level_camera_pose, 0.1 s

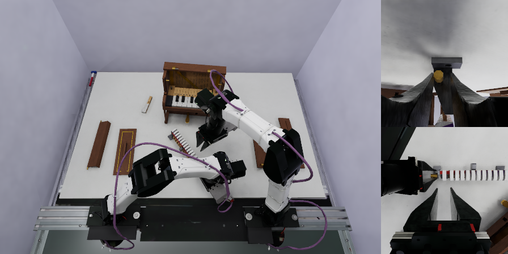R 55 812 396, -12 99 -9, -56 1 83, 20. L 57 941 346, -17 95 27, -83 0 -56, 21. Camera 971, 1 86 51, 100 -1 0
R514703349488599491444501583020 L514735337483595527417500444021

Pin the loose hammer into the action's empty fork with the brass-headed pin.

L516735336483595527417501444020
